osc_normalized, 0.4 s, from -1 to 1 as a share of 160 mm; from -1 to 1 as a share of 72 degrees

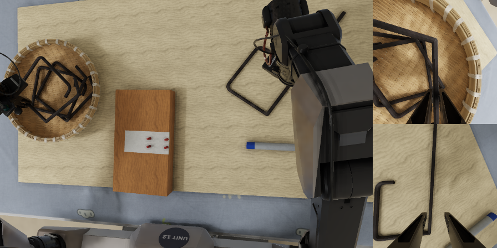R 381 -301 84, -15 -10 -98, -55 -82 17, 28. L 362 381 101, -13 12 -98, -72 67 18, 8. Camera 297 -206 736, 0 22 -98, -2 -97 -22

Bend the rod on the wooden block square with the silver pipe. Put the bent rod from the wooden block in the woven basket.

[0.014, 0.013, -0.003, -0.008, 0.004, -0.034, 0.41, 0.000, 0.000, 0.000, 0.000, 0.000, 0.000, 1.00]
